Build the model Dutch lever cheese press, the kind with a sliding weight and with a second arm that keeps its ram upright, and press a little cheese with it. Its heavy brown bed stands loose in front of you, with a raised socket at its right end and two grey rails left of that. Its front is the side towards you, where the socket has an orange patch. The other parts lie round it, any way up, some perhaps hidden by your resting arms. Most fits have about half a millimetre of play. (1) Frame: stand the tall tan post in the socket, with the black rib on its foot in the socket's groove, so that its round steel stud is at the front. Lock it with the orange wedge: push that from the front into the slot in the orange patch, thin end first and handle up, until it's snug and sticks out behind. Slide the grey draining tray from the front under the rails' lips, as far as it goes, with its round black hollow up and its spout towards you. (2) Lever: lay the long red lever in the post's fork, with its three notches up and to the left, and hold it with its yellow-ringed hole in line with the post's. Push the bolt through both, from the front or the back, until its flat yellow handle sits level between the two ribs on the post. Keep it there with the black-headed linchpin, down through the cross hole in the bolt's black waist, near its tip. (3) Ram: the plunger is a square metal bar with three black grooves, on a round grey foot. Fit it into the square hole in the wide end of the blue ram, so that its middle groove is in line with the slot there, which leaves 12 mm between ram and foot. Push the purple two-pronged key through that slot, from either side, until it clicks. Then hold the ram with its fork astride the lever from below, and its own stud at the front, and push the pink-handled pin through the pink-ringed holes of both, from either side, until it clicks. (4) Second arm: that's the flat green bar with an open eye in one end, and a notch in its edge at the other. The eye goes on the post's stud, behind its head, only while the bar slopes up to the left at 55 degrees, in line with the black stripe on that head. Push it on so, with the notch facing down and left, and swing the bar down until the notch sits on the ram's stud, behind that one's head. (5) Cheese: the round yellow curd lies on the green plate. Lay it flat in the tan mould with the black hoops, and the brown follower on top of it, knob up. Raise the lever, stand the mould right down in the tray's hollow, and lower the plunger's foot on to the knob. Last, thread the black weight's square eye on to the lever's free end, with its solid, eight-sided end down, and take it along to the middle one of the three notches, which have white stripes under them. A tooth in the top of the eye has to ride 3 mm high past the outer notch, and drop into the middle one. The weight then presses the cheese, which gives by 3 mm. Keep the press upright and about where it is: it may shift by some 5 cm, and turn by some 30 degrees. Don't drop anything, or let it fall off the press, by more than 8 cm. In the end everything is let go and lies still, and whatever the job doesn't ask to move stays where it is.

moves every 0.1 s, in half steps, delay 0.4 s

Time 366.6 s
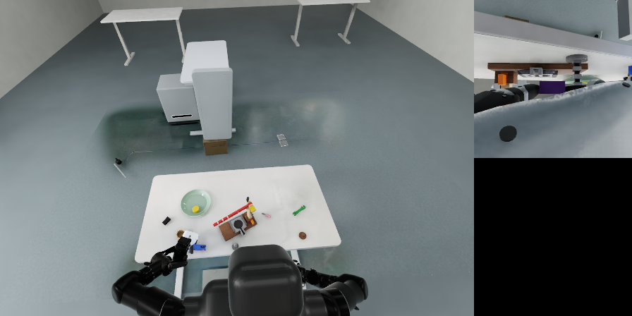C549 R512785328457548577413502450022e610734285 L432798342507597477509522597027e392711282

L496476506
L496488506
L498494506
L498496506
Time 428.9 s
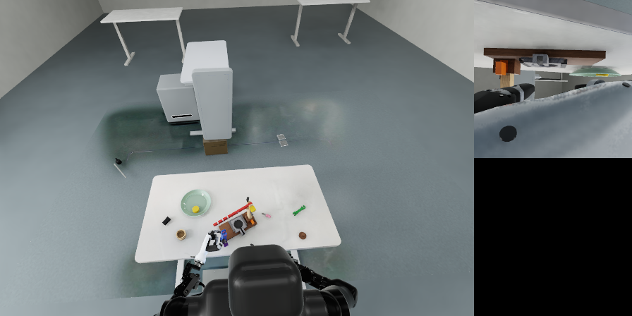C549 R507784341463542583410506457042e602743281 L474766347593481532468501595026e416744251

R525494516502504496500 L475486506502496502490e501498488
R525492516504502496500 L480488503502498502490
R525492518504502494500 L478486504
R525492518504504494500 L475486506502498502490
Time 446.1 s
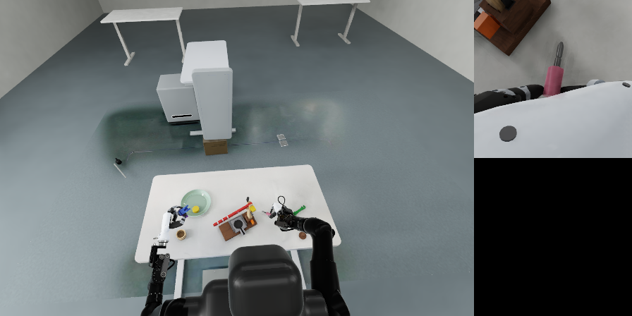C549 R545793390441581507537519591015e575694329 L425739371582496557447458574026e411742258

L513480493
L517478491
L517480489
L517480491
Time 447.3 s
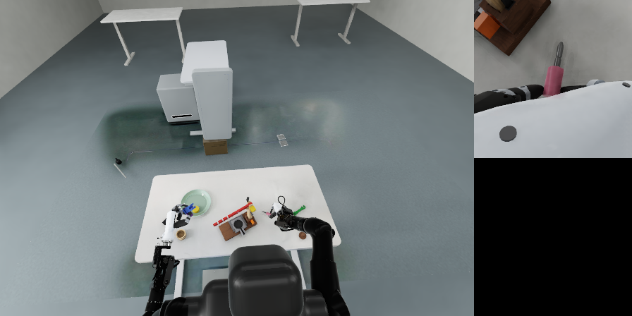C549 R545793390441581507537519591015e575694329 L435726367582497557447458574026e411741251

L523486488494502502490
L523486488496502504490
L521488488496504504490
L523490488494504502490
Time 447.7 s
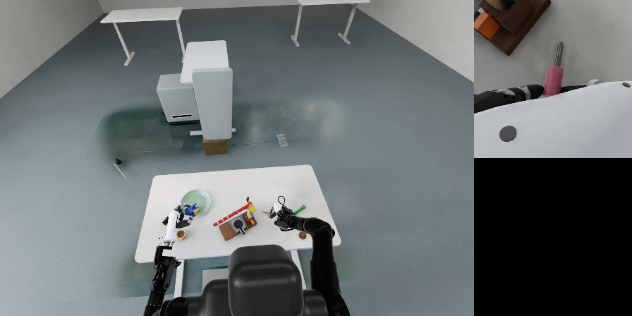C549 R545793390441581507537519591015e575694329 L439723364583499556449460576026e410740250

L525492488490506501490
L527494486490508501490
L525494488492506503490
L525492488490506503490
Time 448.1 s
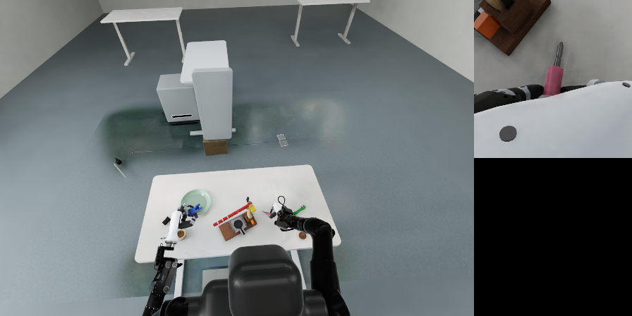C549 R545793390441581507537519591015e575694329 L443720362584503554450463578026e409738248

L527492486490506503490
L521492490494506504490
L523494490492506501490
L525498488490508501490
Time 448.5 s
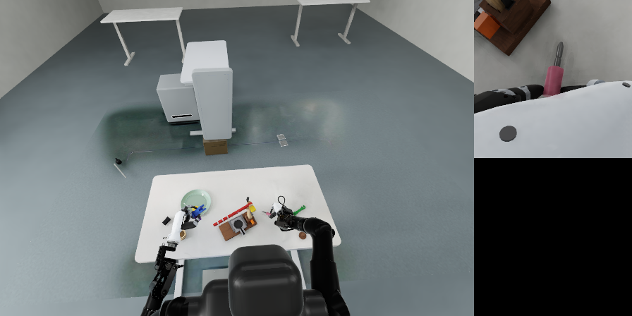C549 R545793390441581507537519591015e575694329 L449719360586507550454468583026e407737248

L527496486492508501490
L527498488490508501490
L529498488490508501490
L527498490492508503490
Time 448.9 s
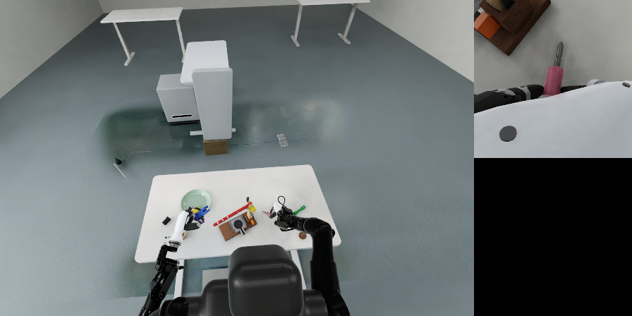C549 R545793390441581507537519591015e575694329 L452718358588511547457473586026e406736248

L527502490492508501490
L525504490492508499490
L525506490492508499490
L527506490492508499490
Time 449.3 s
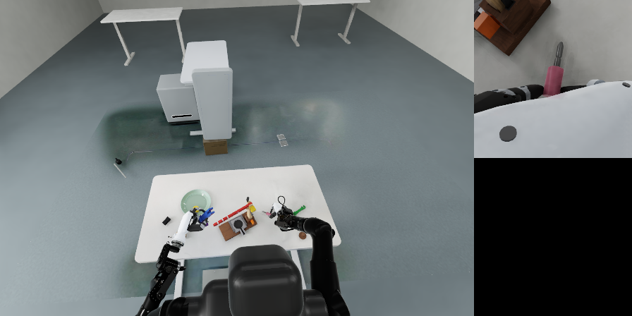C549 R545793390441581507537519591015e575694329 L459718355590516540463481591026e404734250

L527506490492508499490
L527506490492506499490e485486515
L523504492492506499490e481482515
L518506495496506500490
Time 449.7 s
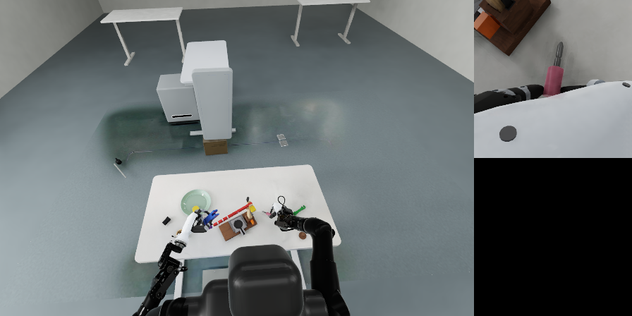C549 R545793390441581507537519591015e575694329 L464720352592518534468487594026e403734252

L522512496496504496490
L522516496496504494490
L520514497496504496490e497498508
L520516497494504496490e493494510
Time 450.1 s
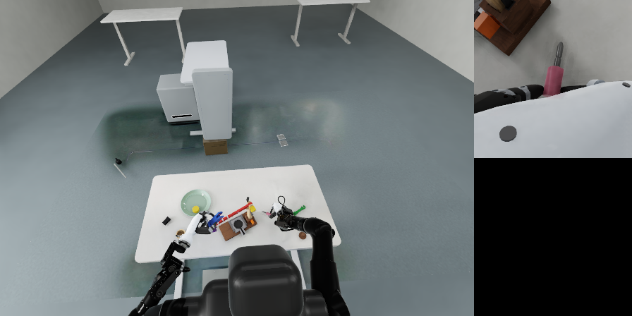C549 R545793390441581507537519591015e575694329 L469721350594519528472493596026e401732255

L518514497496504496490
L520516496496504496490
L520514497496504496490
L518514501496502494490
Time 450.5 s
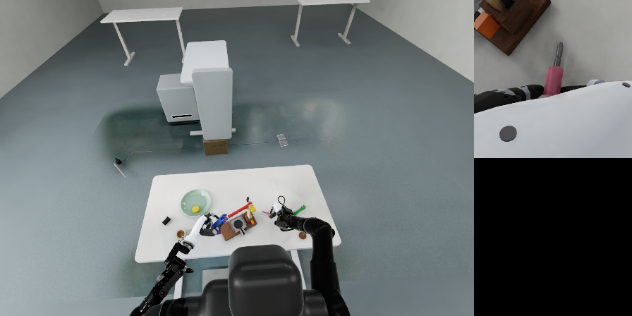C549 R545793390441581507537519591015e575694329 L474725349596516525476497597026e402733256

L518518501499500492490e506506502
L518522501499500492490e506506500
L514522503500500494490
L516520503501498492490
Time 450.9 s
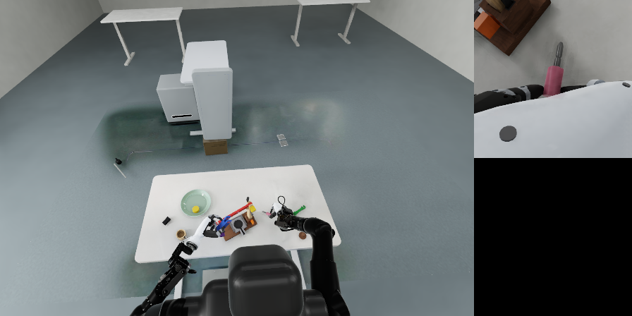C549 R545793390441581507537519591015e575694329 L478728348597514521479501598026e403734257

L518522501499498492490
L518524501497500492490
L516522501499500492490
L514522503501498492490
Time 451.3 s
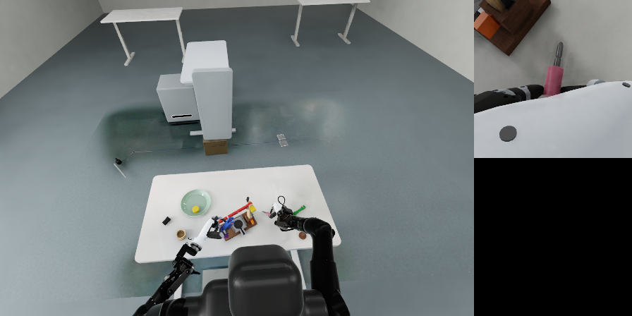C549 R545793390441581507537519591015e575694329 L482732348597509521479502598026e405736257

L512526505499498490490
L512528507499496490490
L514528507501496492490
L514526505501496492490
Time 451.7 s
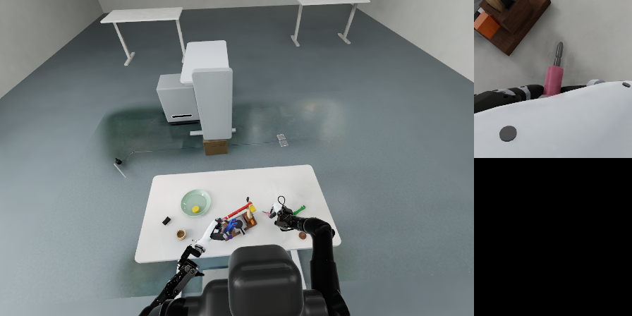C549 R545793390441581507537519591015e575694329 L485736348598504521479504598026e408739256

L514526507501496490490
L514526507499498490490
L512524505499498492490
L512524507501496492490
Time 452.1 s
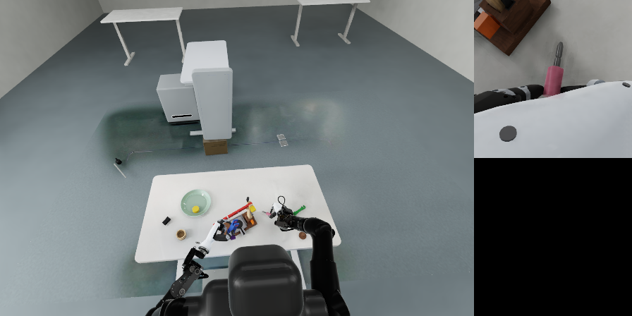C549 R545793390441581507537519591015e575694329 L488741349597498522478505597026e413742255

L509526509501494492490
L509528511501494492490
L509528511501496492490
L511528511501496492490
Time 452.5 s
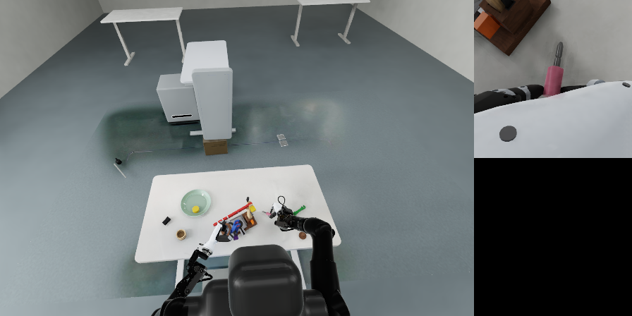C549 R545793390441581507537519591015e575694329 L491746351597492524476506597026e417745254

L511526511501496492490
L511524511501496492490e511506515
L509524511503496492490e509504519
L505522514502496494490
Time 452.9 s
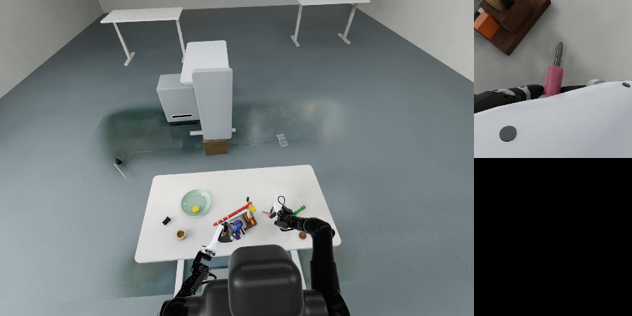C549 R545793390441581507537519591015e575694329 L492752352595487527473507596026e422747255

L505524514500496494490
L507524515500496494490
L507524515500496494490
L507520515502496494490e506502527
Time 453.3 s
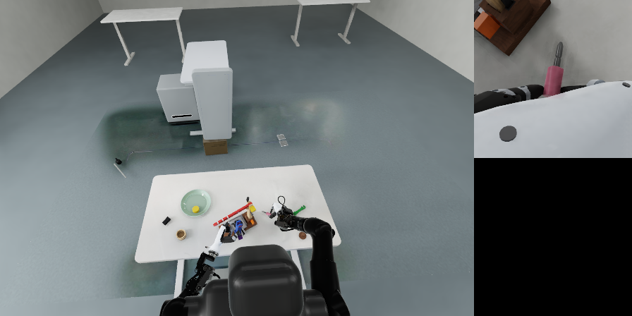C549 R545793390441581507537519591015e575694329 L494757355594481530471507595026e425749257

L505518512502496494490e500500530
L501516514
L501516512500498498490
L505512508500498496490
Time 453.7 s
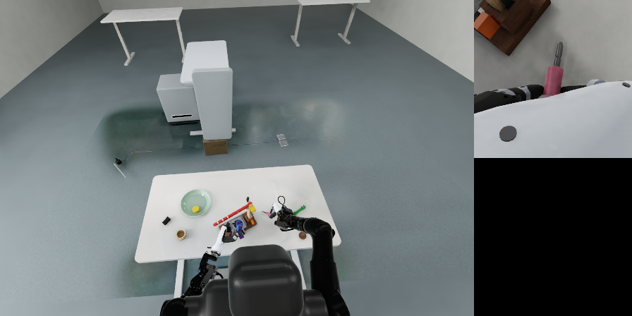C549 R545793390441581507537519591015e575694329 L495762357592478532469508595026e429750259

L503510510
L501510510e498498522
L501508510502498498490e496496524
L497508512
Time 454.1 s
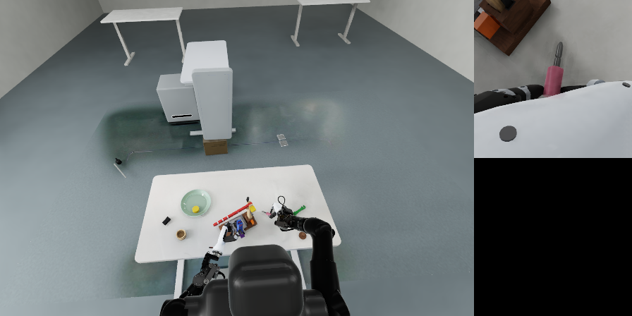C549 R545793390441581507537519591015e575694329 L495766359590475534467508594026e430750264

L497508510
L502506506
L502504506
L500504506500500498490
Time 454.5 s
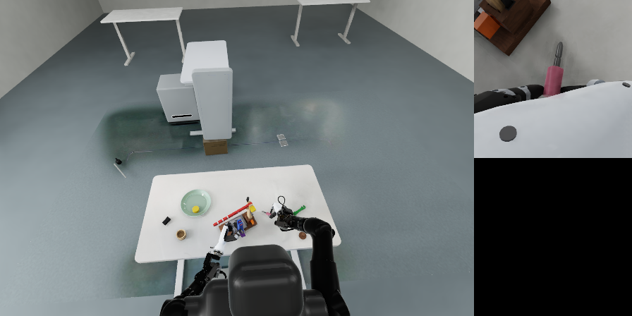C549 R545793390441581507537519591015e575694329 L496768361590473535466508594026e431750267

L500504506
L499506508e499498516
L499504508e497496518
L497504508502498500490
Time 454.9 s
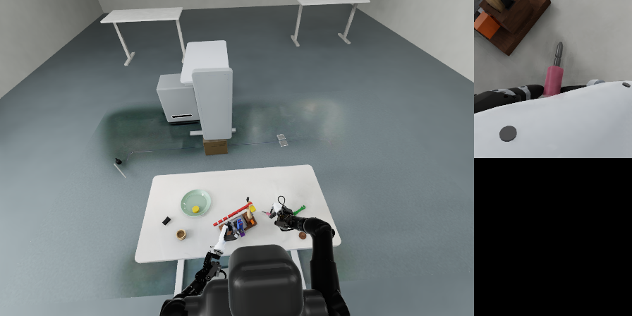C549 R545793390441581507537519591015e575694329 L496769362590473535466508594026e432750268

L497506508
L502508506
L500504506
L500504506
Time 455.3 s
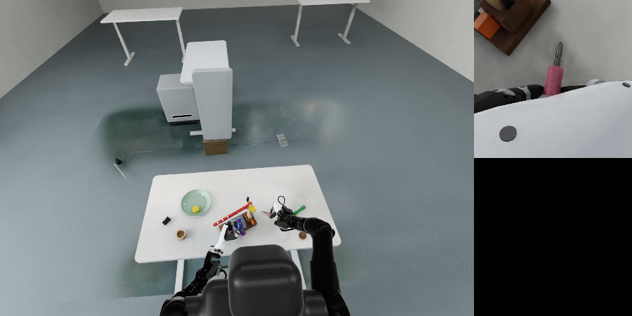C549 R545793390441581507537519591015e575694329 L496770363589472535466508594026e432750270

L500500504
hold
hold
hold
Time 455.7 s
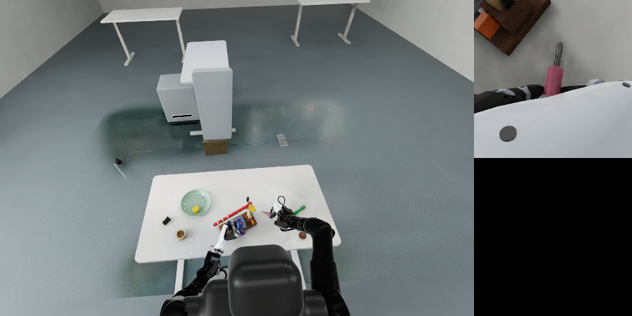C549 R545793390441581507537519591015e575694329 L495772364589472536465508593026e433750272

hold
R500488500 L497502508
R500476500 L495504516500498500490
R502474502 L495502516
R502476502 L499502512502498500490
R500478500 L497502512
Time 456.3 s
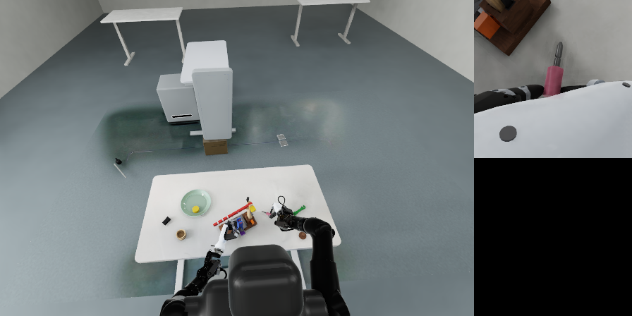C549 R545793389441581507537519591015e575693329 L495772365589472536465508593026e434750272

R500478502 L497502510
R500480500 L497502510
R500486500 L500502506
R500488500 L499500508
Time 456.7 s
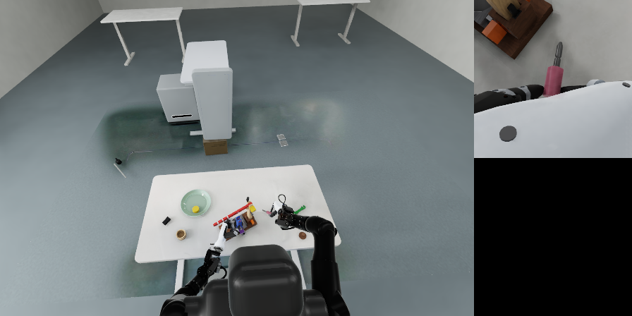C549 R545788390441581507537519591015e576690329 L494773368589472537464508593026e435750274

R500488500 L499500510
R500486500 L497500510
R500488500 L499500508
R498488500 L499500508
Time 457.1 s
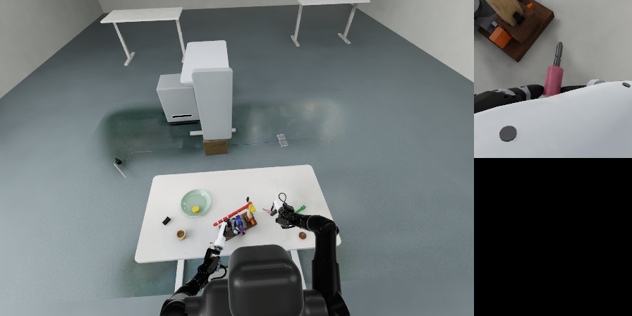C549 R545785390441581507537519591015e577687329 L494773369589472537464508593026e436750276

R498490500 L499500508
R498490500 L500498506
R500492500 L500500506
R500496500 L499500508e497496514
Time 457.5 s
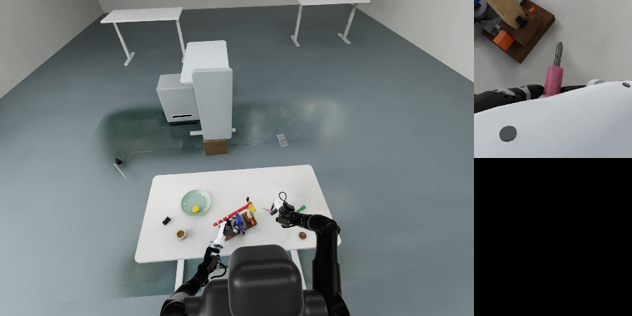C549 R545783390441581507537519591015e577685328 L493773371589472537463508593026e436750277

L497500508
L495498510
L495502510
L495500510
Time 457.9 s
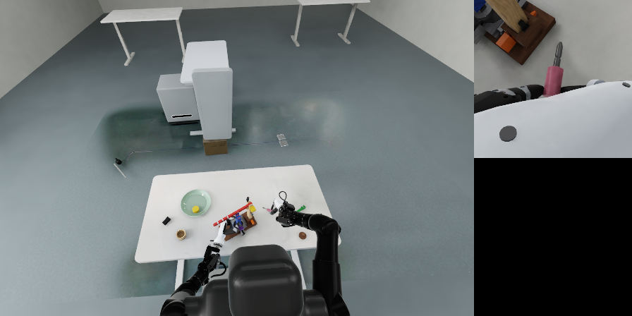C549 R545781390441581507537519591015e578683328 L494773372588472537464508593026e436749279

L497500508
L499500508
L499500508
L500498504
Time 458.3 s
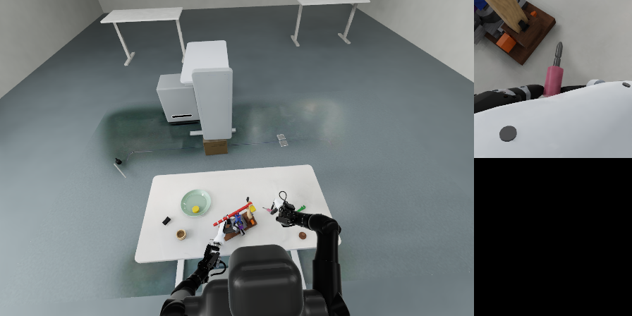C549 R545781390441581507537519591015e578683328 L493773374589472537464508593026e436749281

hold
hold
hold
R498502496498502500490e500500500
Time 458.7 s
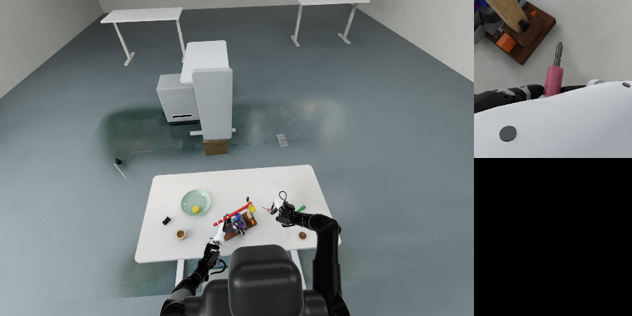C549 R545781390441581507537519591015e578683328 L493773376589472537464508593026e437748282

R497508486492504503490e500500500
R492514469483506511490e502498500
R487518457477510514490e504498498
R480518446472512520490e504498498
R471518436468514526490e506498498
R463512429464516529490e506500498
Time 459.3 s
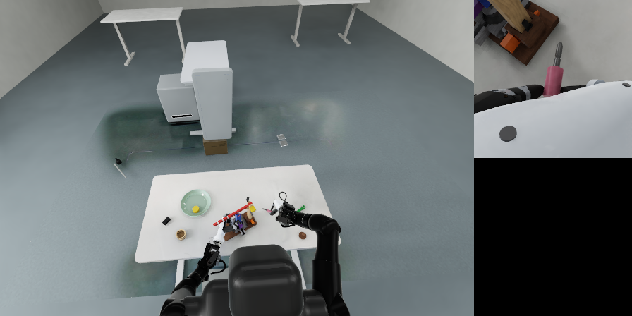C549 R544782387439579504538524589015e578683328 L493773376589472537464507593026e437748282

R455504426459518533490e508500499
R447492428459520537490e508500499
R439480433461522539490e508498499
R436470441461524543490e508500499
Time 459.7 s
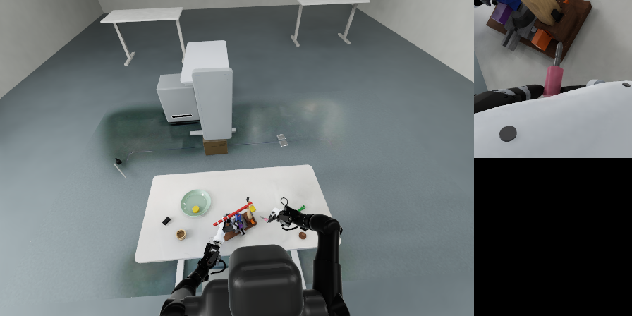C549 R538786374427568494540550577015e579683328 L493773376589472537464507593026e437748282

R435456455463526545490e508500499
R438448467467526546490e510498497
R441440480471526544490e508498497
R450438492473526542490e508498497
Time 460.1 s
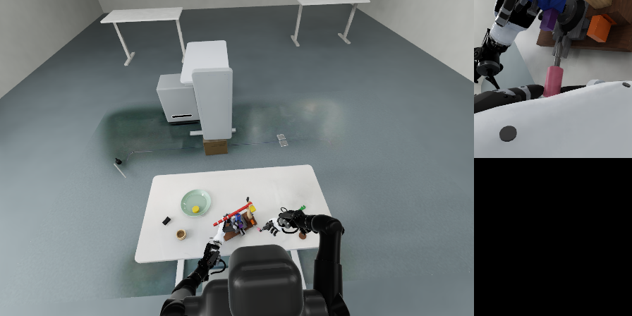C549 R527784360411545490533577554015e580683327 L493773376589472537464507593026e437748282

R460436503477524540490e508500499
R469442512481524537490e508500499
R479450514484522531490e506500498
R487460515488518523490e504500498
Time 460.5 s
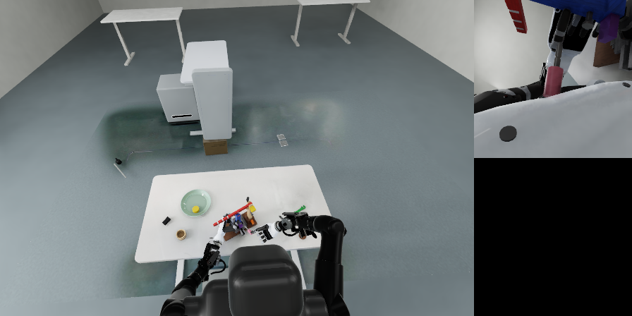C549 R511770352400507503507597524015e582682327 L493773376589472537464507593026e437748282

R493470514493514518490e504498498
R497482508495508510490e502500500
R500496504e500500500
hold
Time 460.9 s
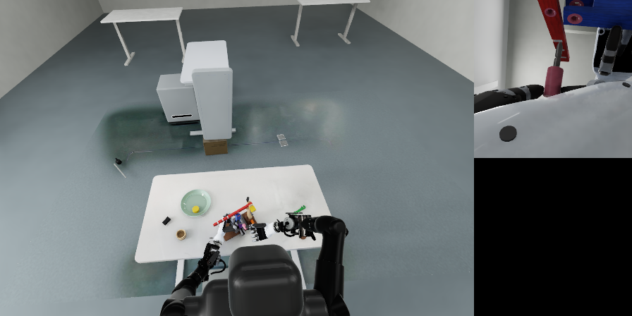C549 R504758354404482521485598511015e583682327 L493773376589472537464507593026e437748282

hold
hold
hold
L500500500502498500490
